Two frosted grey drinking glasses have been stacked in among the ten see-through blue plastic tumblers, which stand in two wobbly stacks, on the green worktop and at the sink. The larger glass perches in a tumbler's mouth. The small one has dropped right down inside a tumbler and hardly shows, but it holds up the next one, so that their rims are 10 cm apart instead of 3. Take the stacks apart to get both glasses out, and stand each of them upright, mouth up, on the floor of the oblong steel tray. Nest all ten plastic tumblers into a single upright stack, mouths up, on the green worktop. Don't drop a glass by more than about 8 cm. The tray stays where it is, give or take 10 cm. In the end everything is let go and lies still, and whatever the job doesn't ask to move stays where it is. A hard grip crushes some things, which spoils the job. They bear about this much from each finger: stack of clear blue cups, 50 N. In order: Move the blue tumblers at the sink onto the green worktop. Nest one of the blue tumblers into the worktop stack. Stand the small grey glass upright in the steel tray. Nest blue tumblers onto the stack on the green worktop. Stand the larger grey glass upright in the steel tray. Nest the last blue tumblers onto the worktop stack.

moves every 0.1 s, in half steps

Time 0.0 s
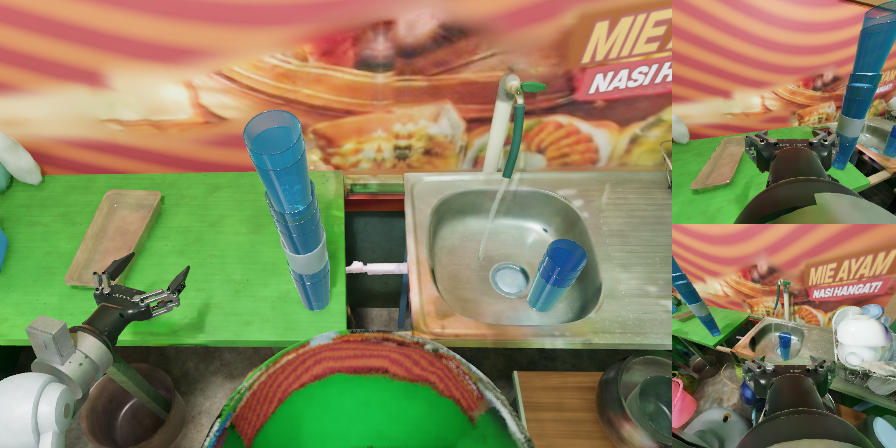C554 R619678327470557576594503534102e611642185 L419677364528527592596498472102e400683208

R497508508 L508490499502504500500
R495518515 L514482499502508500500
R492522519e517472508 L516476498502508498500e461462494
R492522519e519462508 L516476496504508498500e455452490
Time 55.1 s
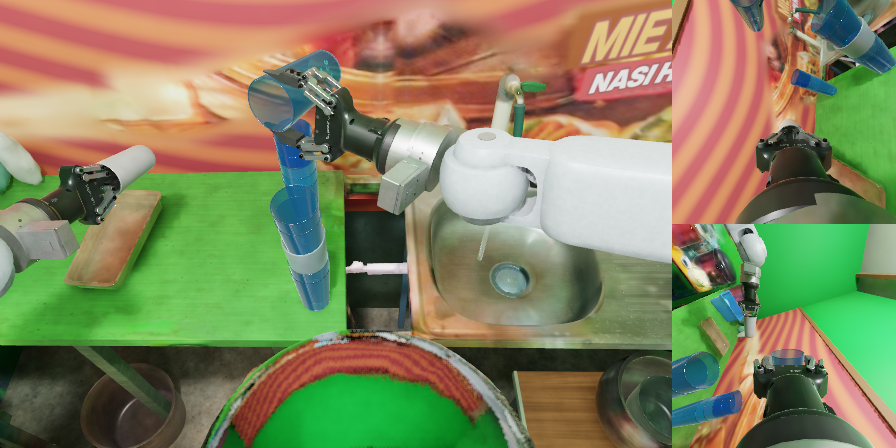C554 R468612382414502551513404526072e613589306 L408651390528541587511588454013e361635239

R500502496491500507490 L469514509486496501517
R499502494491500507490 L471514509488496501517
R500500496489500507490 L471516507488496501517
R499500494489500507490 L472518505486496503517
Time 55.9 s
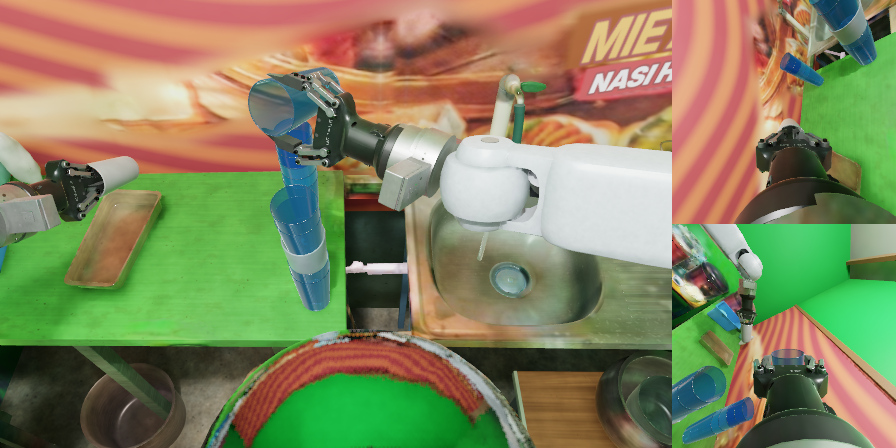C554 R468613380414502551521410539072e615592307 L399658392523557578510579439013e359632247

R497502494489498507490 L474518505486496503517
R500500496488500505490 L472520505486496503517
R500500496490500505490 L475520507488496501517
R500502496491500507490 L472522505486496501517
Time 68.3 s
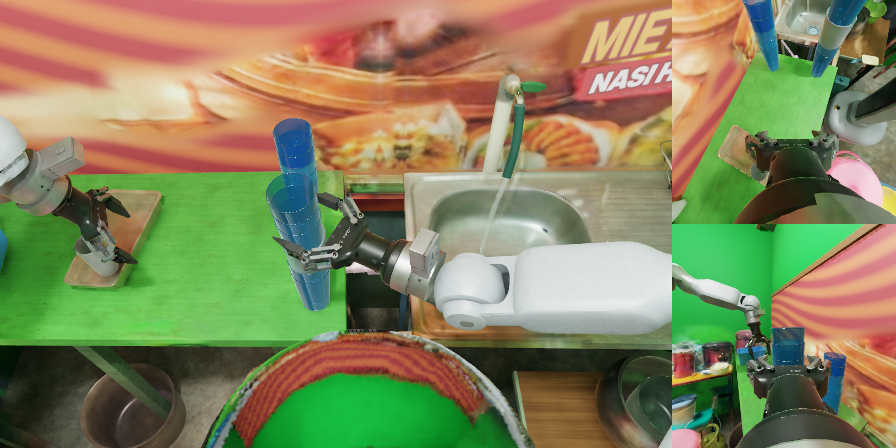C554 R470663372413501549549497587091e615622316 L400690378530594516534505406101e368597280

R500520500 L523494494503498494500
R502508502500500500463 L523494494503498494500
R502502502500500500463 L527492491503498494500
R500502500500500500472 L531492489503498494500
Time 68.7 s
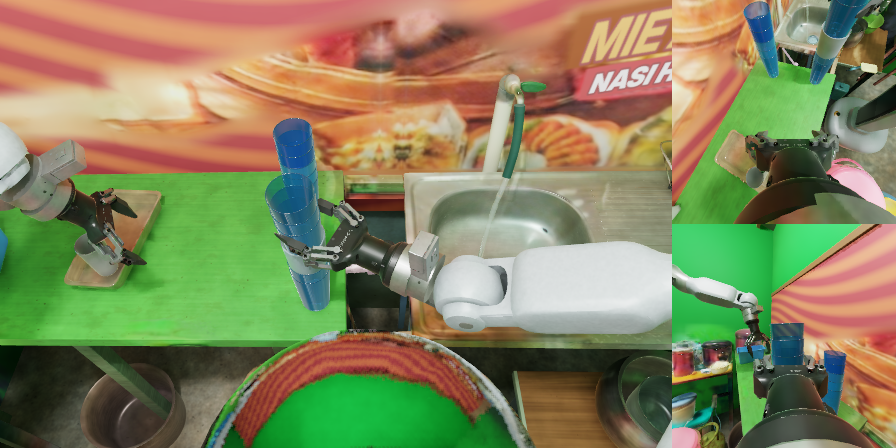C554 R470664372413501549549496587072e614622317 L404688377534592519536506407101e366600277

R500502500500500500483 L531492489503498494500
R500502500500500500483 L525494491501498494500
R500502498500500500483 L525494491501498494500e497500488
L527492493503496494500e496502484
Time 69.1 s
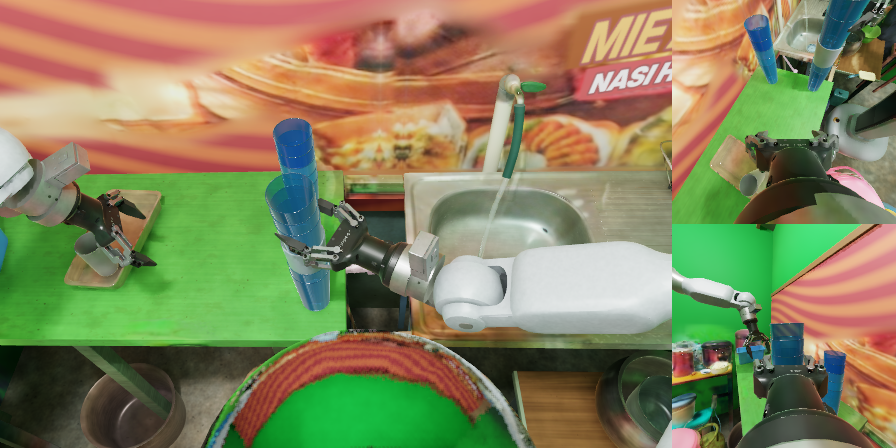C554 R470664372413501549549497587072e614622317 L409687376537590521538506408101e364602274

L529492489503498494500
Re496490502 L531492489503498492500
Re496490502 L523494492501498494500
L523494492501498494500
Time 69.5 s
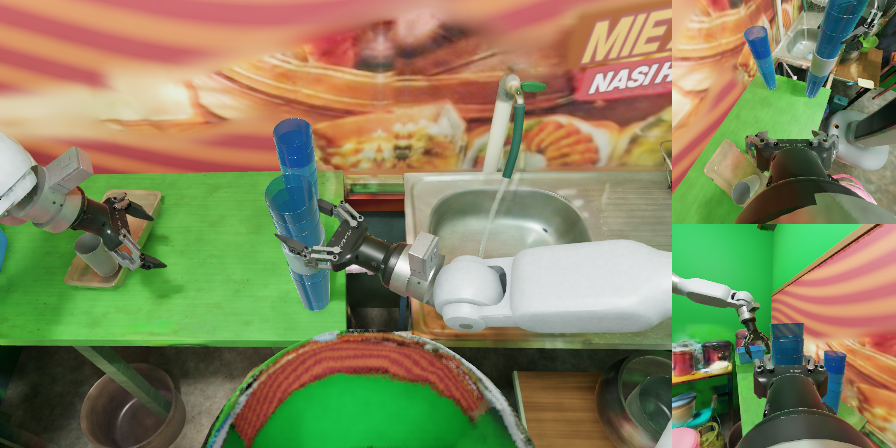C554 R470664372413501549549496587072e614621317 L414685374541588523540505409101e363605270

L527492491503498494500
L531492489503496494500
L531492489503496494500e496506482
L525494491503498494500e499496488
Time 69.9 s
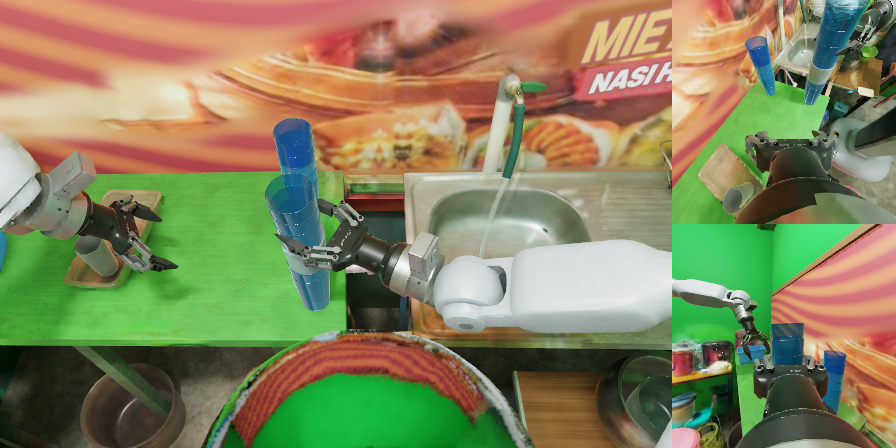C554 R470664372413501549549496587072e614621317 L419684372545585527543505410101e362608267

R500492500 L523494492504500496500
R500484500 L527492491503498494500
R500476498 L531492489503498494500
R500468498 L531492489503498494500
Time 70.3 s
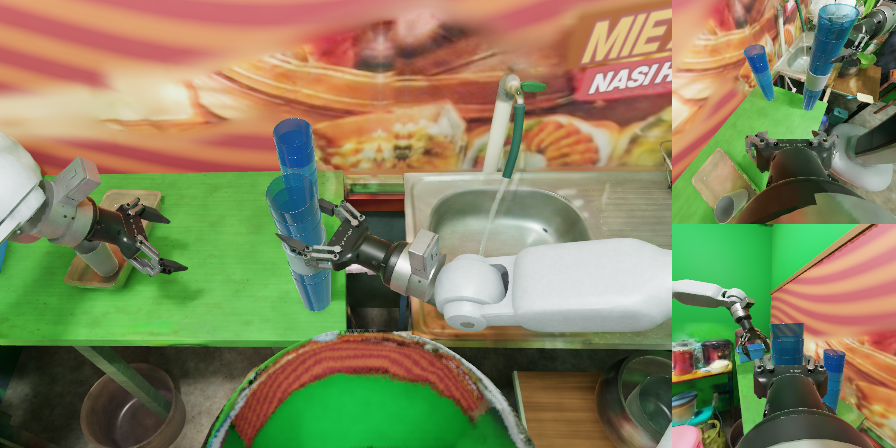C554 R470664372413503549549497587072e614619317 L424682371548583529545505411101e361611264

R498466498 L525492491503498494500e499502490
R496458500 L522494494e501492490
R496454500 L517494492502498498500
R496446500 L523494492503498494500
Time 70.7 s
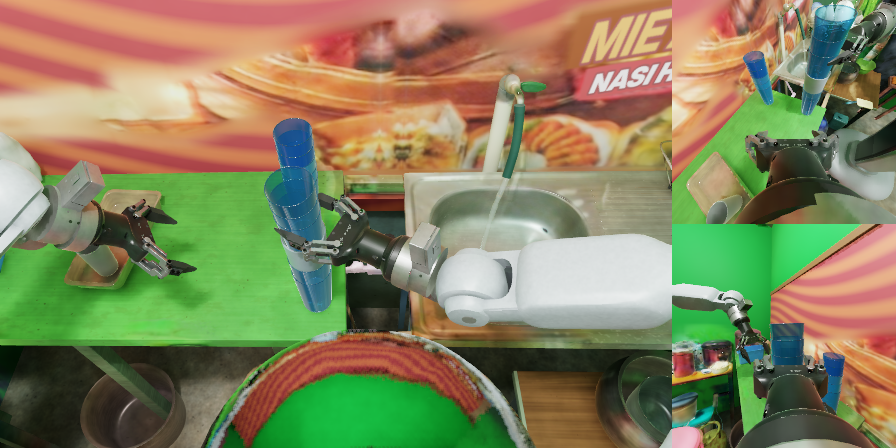C554 R470660372413504549549497587072e615617316 L428681369550581532547505412101e360613262

R496448498 L525494491503498494500e499494488
R496448498 L525494491501498494500e503464492
R496456498 L517494492
R496456498 L521498492502500496500
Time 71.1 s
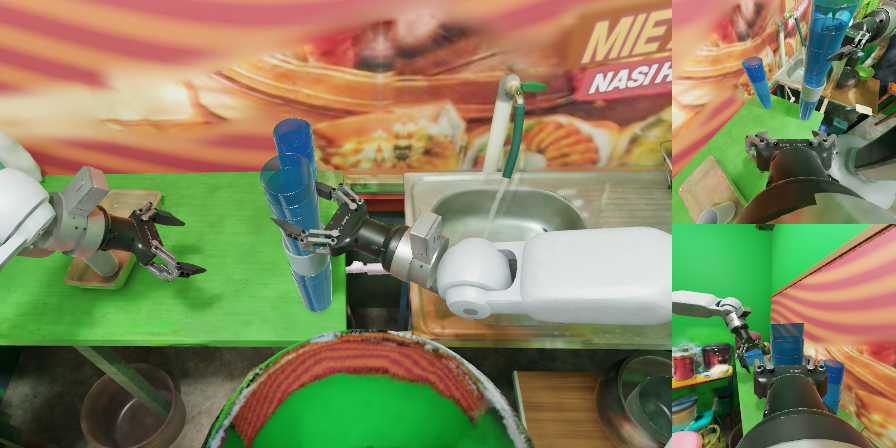C554 R470653372413503549549497587072e616614314 L433680368553578533548505413101e360611260

R496456498 L523494492503498494500e505466489
R498456498 L523494492503498494500e509450489
R498456498 L517494490502498498500
R498456498 L523496490502498496500
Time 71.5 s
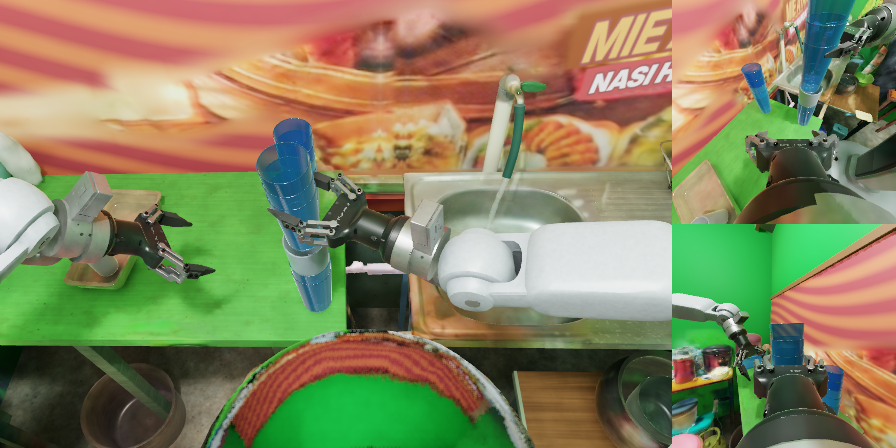C554 R470647372413503549549497587072e617611313 L437679367555575536551504414101e361606258

R498456496 L523496490502498496500e507466493
R496456504 L523494490502500496500e512458495
R495458511 L521496490502500496500
R496460517e502500498 L523498490504498496500
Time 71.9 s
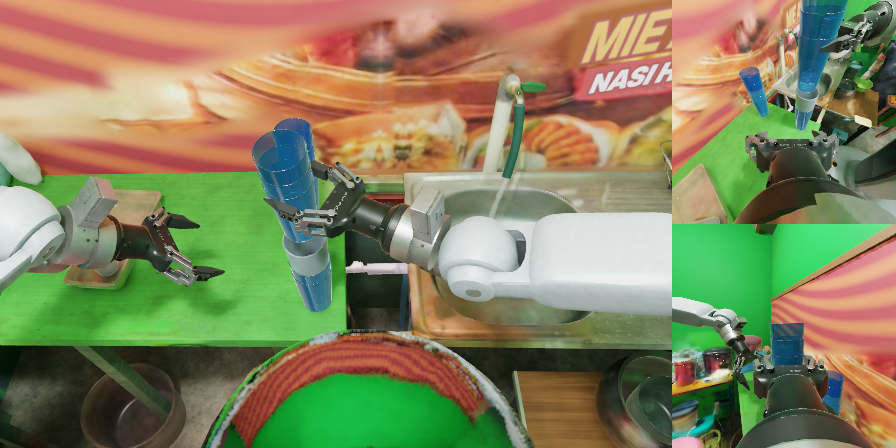C554 R469641372413503549549497587072e617609312 L441677366557573538552504415101e362601257

R496460518e500500500 L525494491504498496500e507476491
R498460520502502504490 L527494489501498494500e508472495
R500464518 L519496490
R496474522 L517498490502500496500
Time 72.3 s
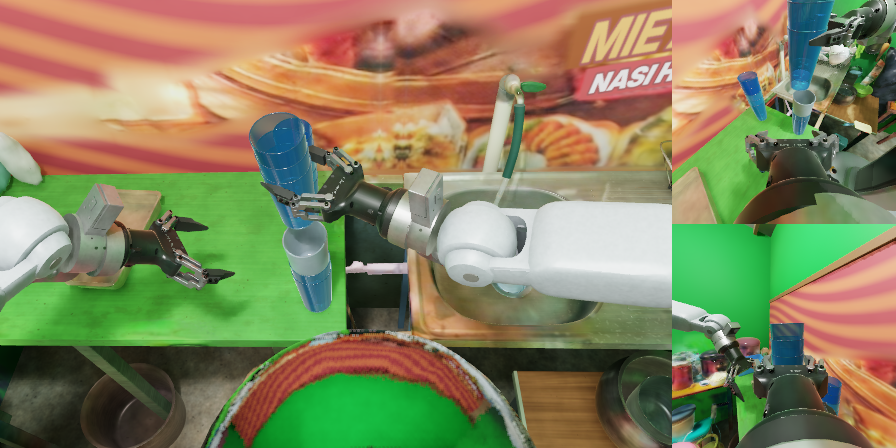C554 R469637376413502549549497587072e617609312 L445676364559570540554503416101e363597256

R495482529502502502490 L518494494
R497488534 L517496492502498496500
R497488532 L519494492e506484495
R497488534502502502490 L517496492502500498500e506482497
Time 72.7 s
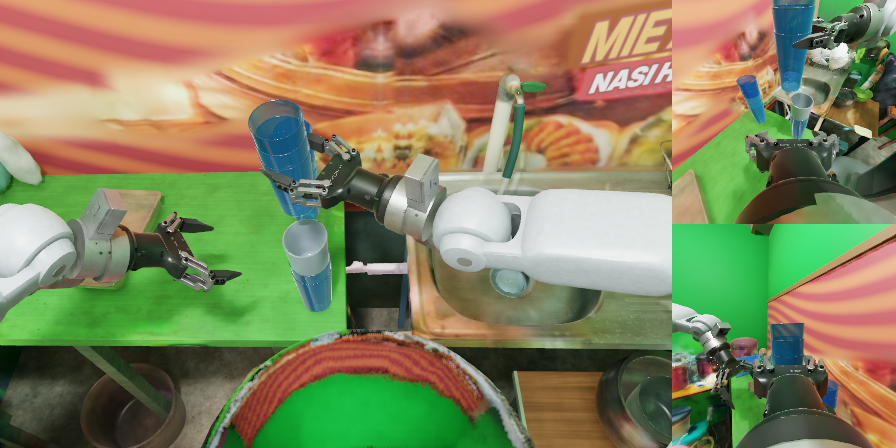C554 R468636381414502550550497586072e615609314 L448675363560568542555503416101e364596255

R495488533502504504490 L517496492504500498500
R495490533 L517496492502498496500
R495488529 L517496492
R497486530500502502490 L516496494502500496500
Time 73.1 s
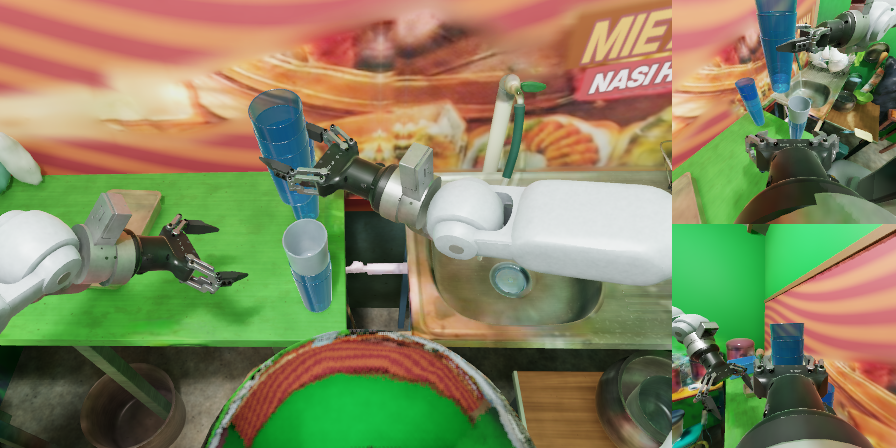C554 R468636387415502552552498585072e613609316 L451674362561566543556502417101e364595254

R495488531 L518496494
R495490533 L517496492502498496500
R497490534502502502490 L517494492
R497490534 L517496492502500498500
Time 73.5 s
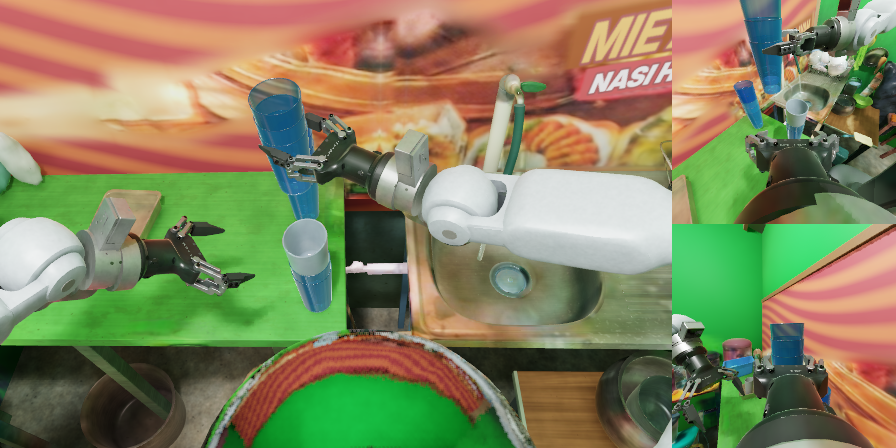C554 R467637393415502553553498585072e610609318 L453674362562564545557502418101e364596253

R495490533502502504490 L516496494502500496500
R495490533 L518496494
R497490532500502502490 L518496494502498496500
R497488532 L516494494
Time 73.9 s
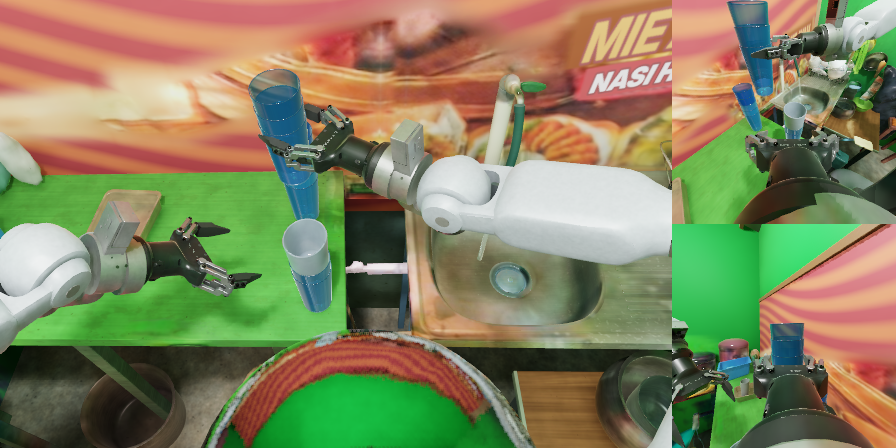C554 R466637399416502554554499584072e608610320 L456673361564562546558501418101e364596253

R495486533502502502490 L513496493
R495488533502504504490 L512496495502500498500
R497490532e489516511 L512496495
R497490532 L512498495502500498500
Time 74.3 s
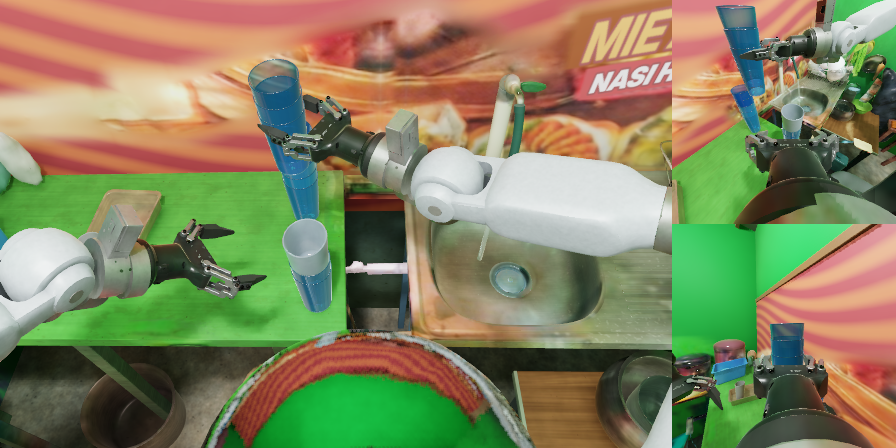C554 R466638405417502555555499583072e605612322 L458672360564561547558501419101e364596252

R497488534 L512496495
R495488535502502502490 L512496495502500498500
R497490532 L512496495502498498500
R497490530500502502490 L512498495
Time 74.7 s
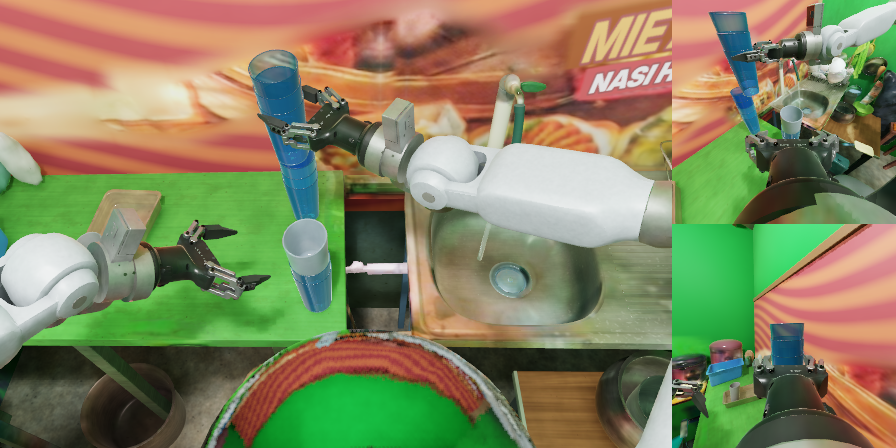C554 R465638411417502556556499583072e603613324 L460672360564559548559501419101e364596252

R497490532 L511498493500500498500
R495488533502502504490 L510496495
R497488530 L510496497502500498500
R497488526502502502490 L510496497
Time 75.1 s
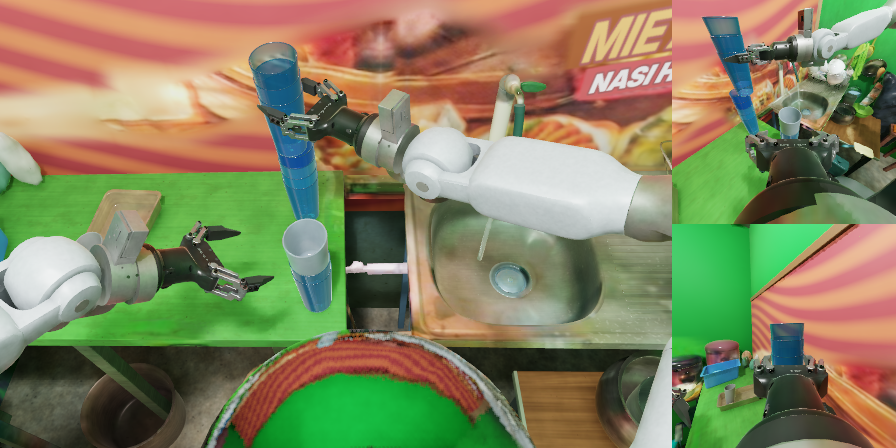C554 R464638416418502557557499582072e600614326 L461671359565559548559501420101e364596252

R498486524 L510498495
R498488522500502502490 L510498497502500498500
R498488520 L510496497
R496488518 L508498495
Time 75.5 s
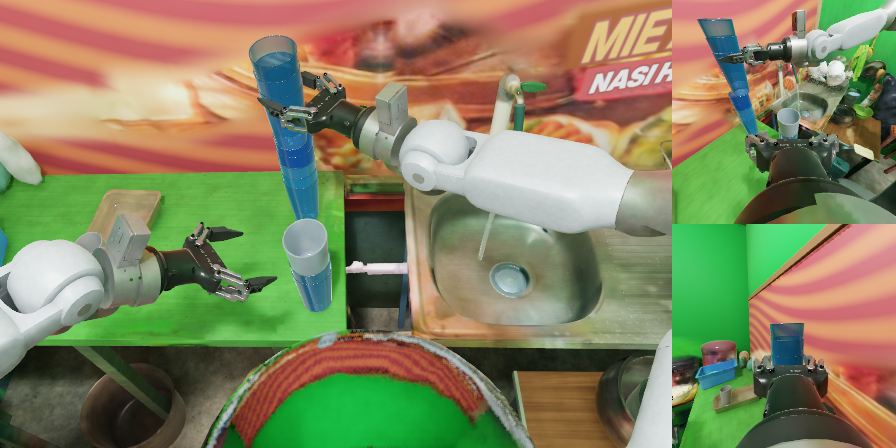C554 R464638420418502558558500582072e598614327 L462671359565558549560501420101e364596252

R498488516 L506498497
R499488512 L506498497
R499488510 L504498498
R497488510502502504490 L504500498
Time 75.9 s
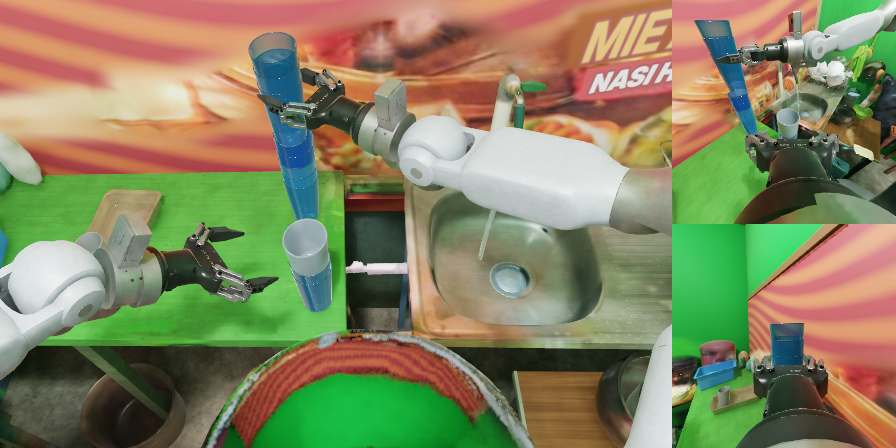C554 R464638422419502558558500582072e597615328 L463671359565557549560501420101e364596252

R499488512
R497488512
R499486514
R499486512
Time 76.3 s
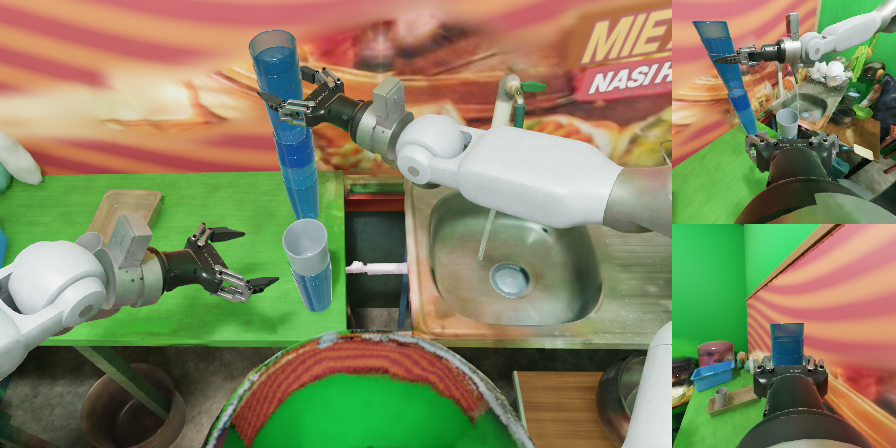C554 R463639424419501558558500581072e596615329 L463671358566557549560501420101e364597252

R499488512
R497488512
R497488512
R499486512
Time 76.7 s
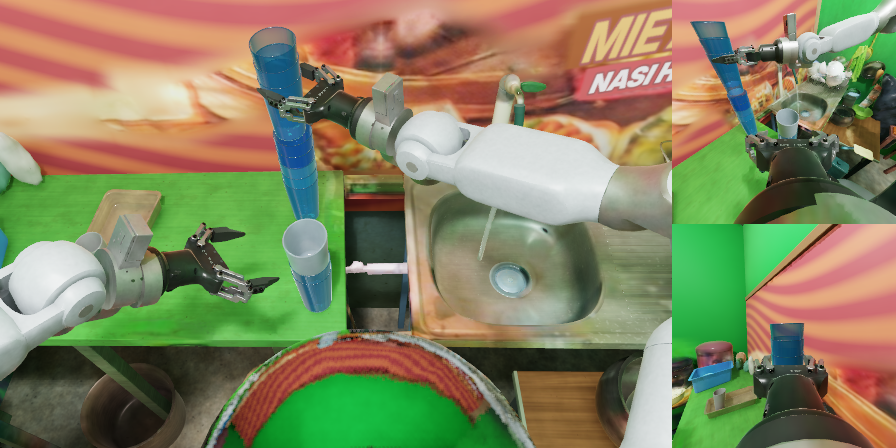C554 R463639426419501558558500581072e594616329 L463671358566557549560501420101e364597252

R499488512500502502490
R499488510
R498488504
R500488504
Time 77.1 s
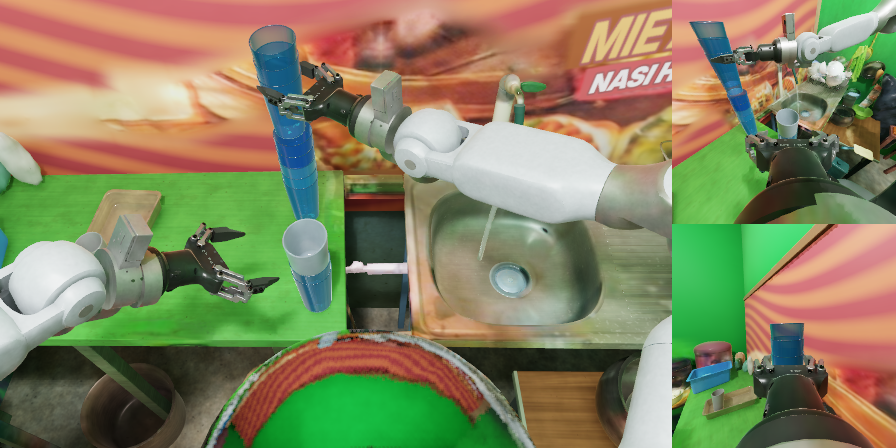C554 R463639427419502559559500581072e594616330 L463671358566557549560501420101e364597252

R500488502
R500488502
R498488502
R500490502
R500492500
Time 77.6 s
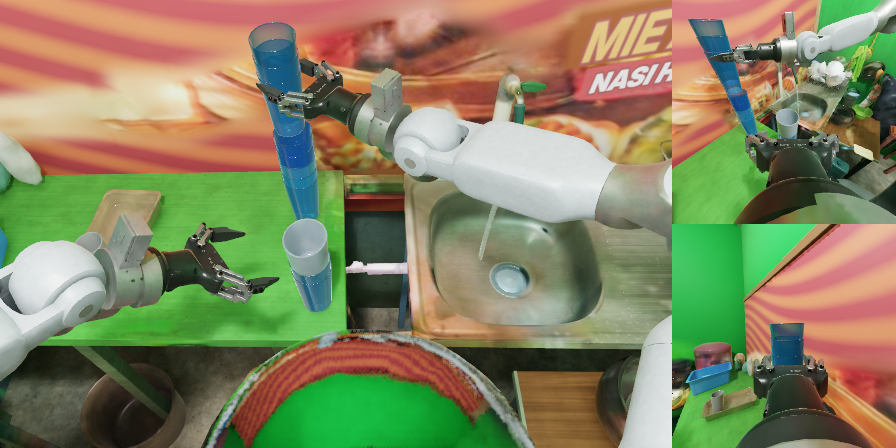C554 R463638428419501559559500581072e594616330 L463671358566557549560501420101e364597252

R500496500
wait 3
R504510500498500500490
R508522499494500501490
R508532499
R504536498
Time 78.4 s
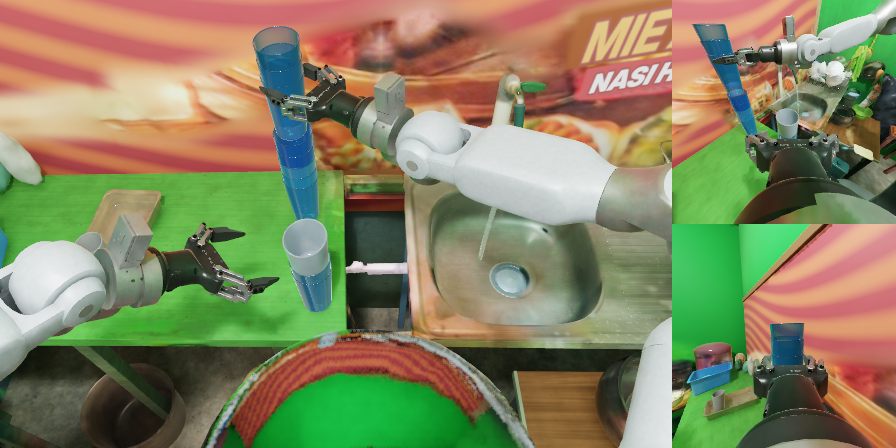C554 R464641428419501559559502581072e594617330 L463671358566557549560501420101e364597252

R500536498
R500536500
R500526500
R500528500
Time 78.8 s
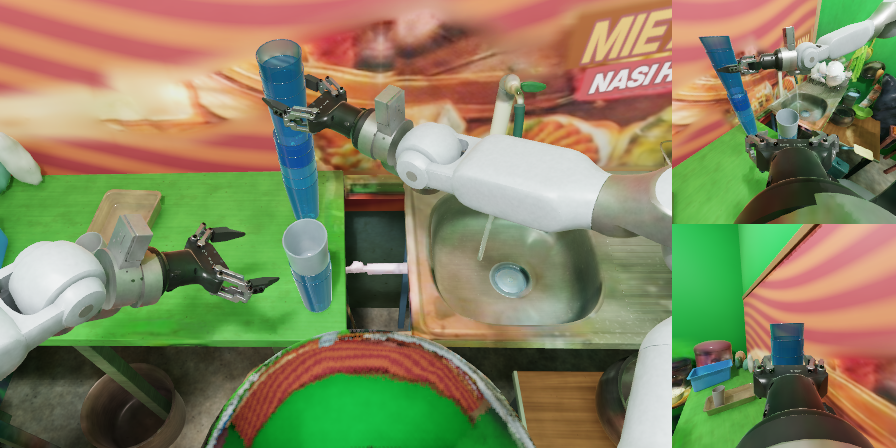C554 R464646427419501559559503581072e594620330 L463671358566557549560501420101e364597252

R500530500
R500538500e490500505
R500538500e488498505
R498532498
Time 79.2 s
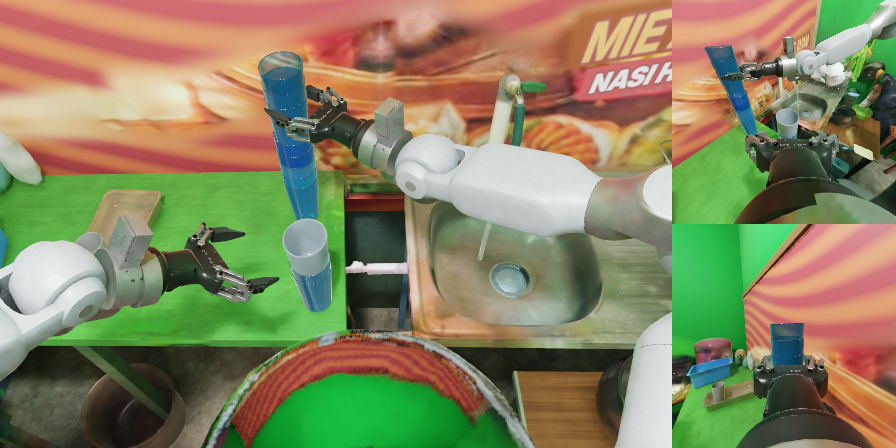C554 R464652427419501559559503581072e592621331 L463671358566557549560501420101e364597252

R500528500
R500534500
R500538500
R500538500
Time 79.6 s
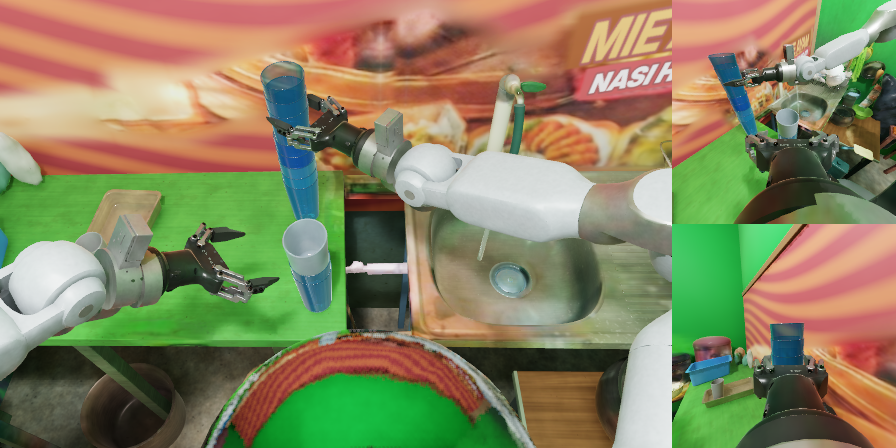C554 R464657427419501559559503581072e591623331 L463671358566557549560501420101e364597252

R500532500e488498505
R500532500e486494505
R498532500
R500532500
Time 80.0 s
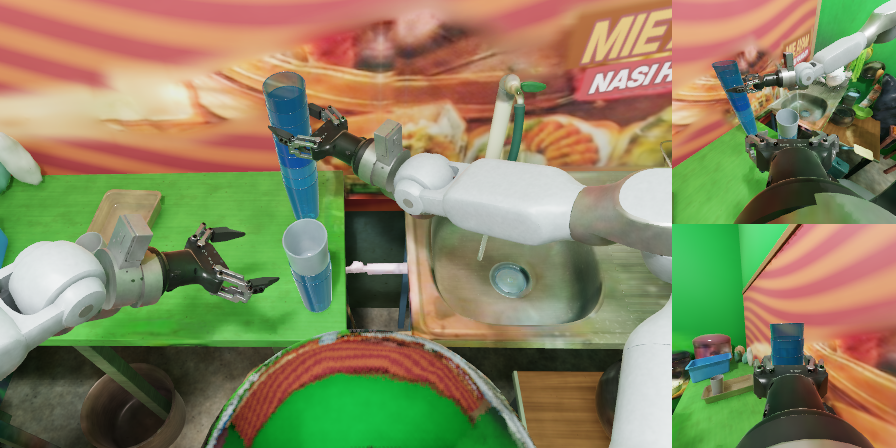C554 R464662428419501559559503581072e589623332 L463671358566557549560501420101e364597252

R500528500
R500518498500500498530
R500508500500500498530
R500506500500500498525
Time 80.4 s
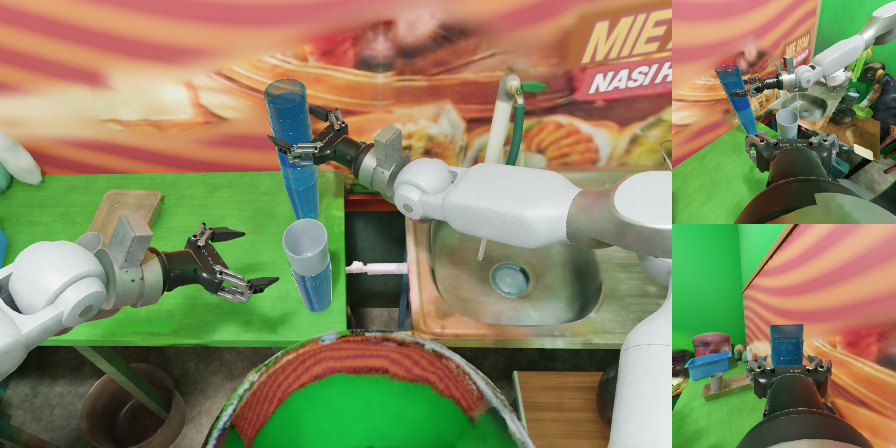C554 R464665428420501559559503580096e589625333 L463671358566557549560501420101e364597252

R500504498500500498508
R500504498
R500506498
R498508498
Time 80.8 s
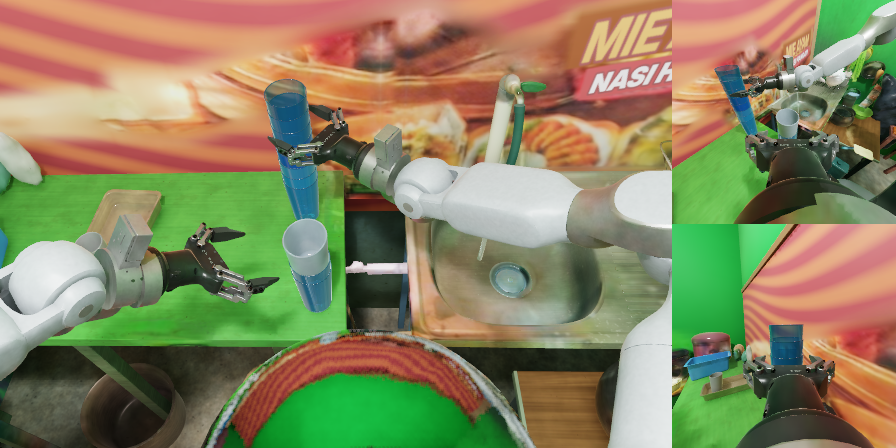C554 R464665428420502559559502580100e589624332 L463671358566557549560501420101e364597252

R498504498
R509502491
R521502486
R525500486
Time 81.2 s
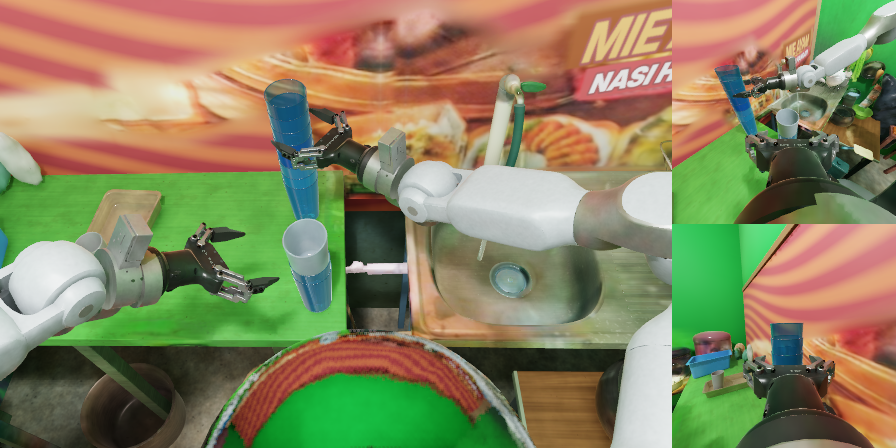C554 R466666426420502559559502580100e591624332 L463671358566557549560501420101e364597252

R523498484
R522496482e519482490
R524496482e519482490
R524498482
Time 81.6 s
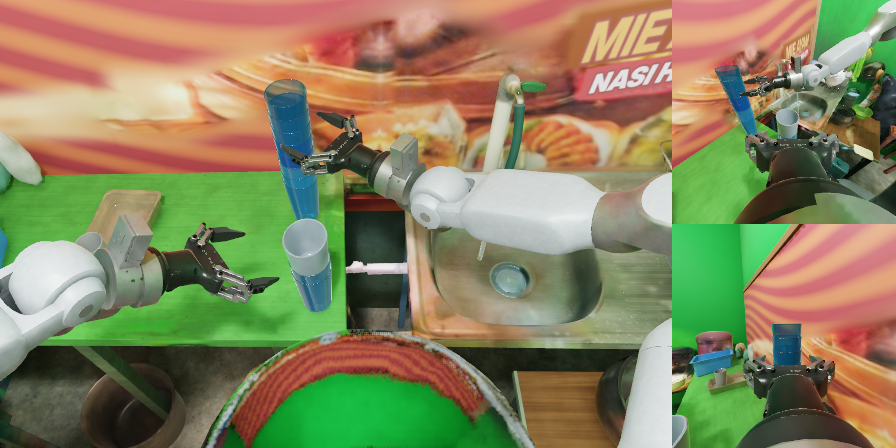C554 R471665422420502559559502580100e595621330 L463671358566557549560501420101e364597252

R526500481
R525498484
R523500484
R522502482
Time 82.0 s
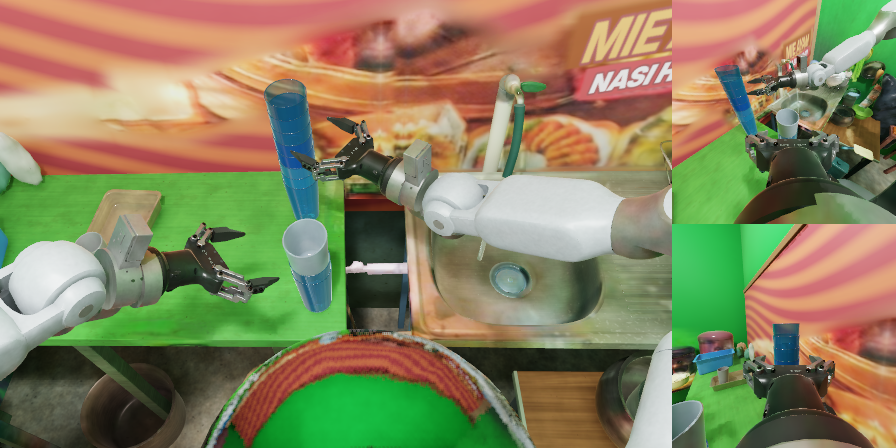C554 R476666419420502559559502580100e600620327 L463671358566557549560501420101e364597252

R524506482
R524504482
R524506482
R522506482
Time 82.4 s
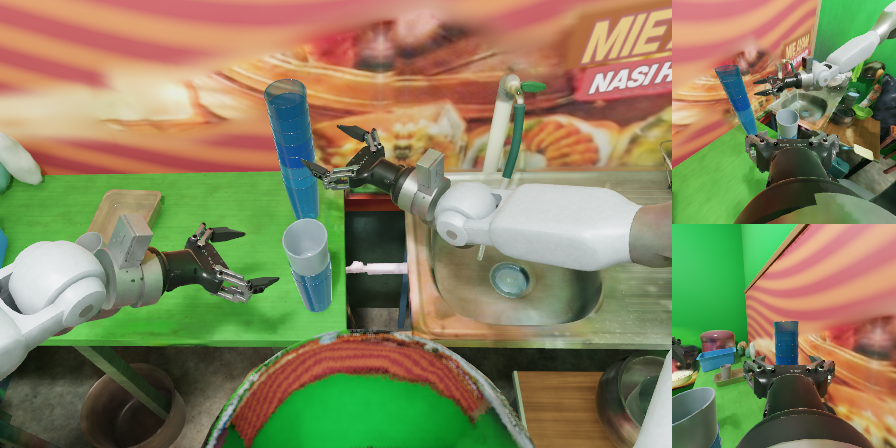C554 R480667415419502559559502580100e604620325 L463671358566557549560501420101e364597252

R522506482500498502500
R517502486
R517508488
R519512484
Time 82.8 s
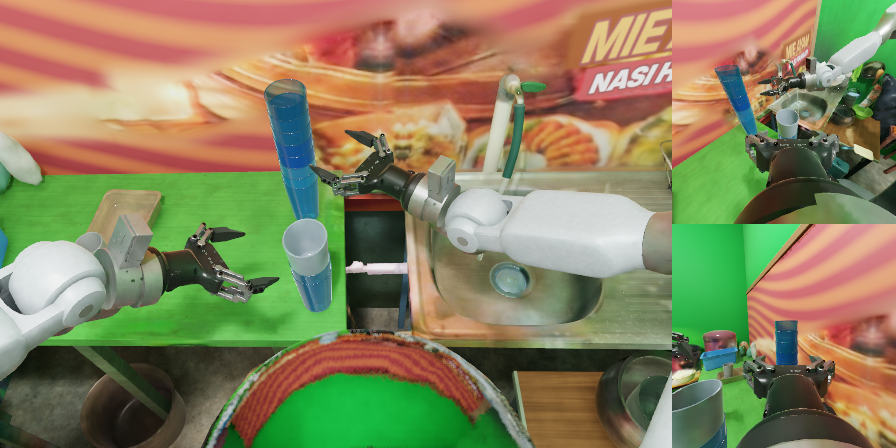C554 R484668413419502559559502581100e607620322 L463671358566557549560501420101e364597252

R522516482e525516484
R520516482500498500500e525518484
R520516482
R520512482
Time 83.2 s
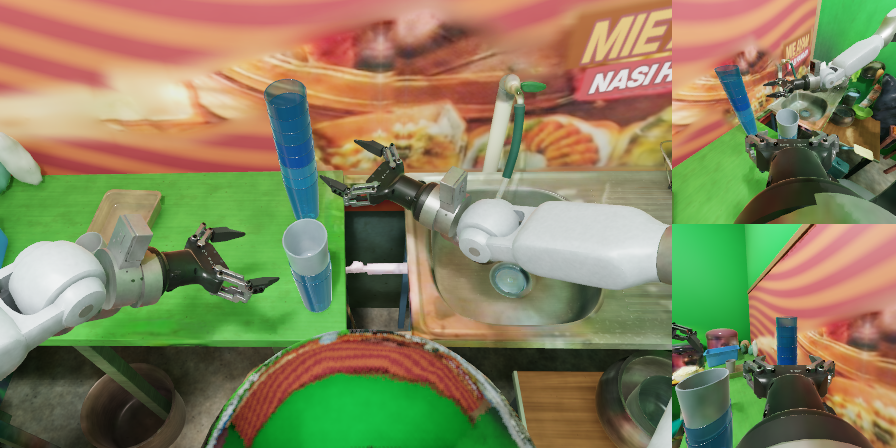C554 R488671409419502558558502581100e611623319 L463671358566557549560501420101e364597252

R520514480
R515512486
R515514486500498500500
R516514482
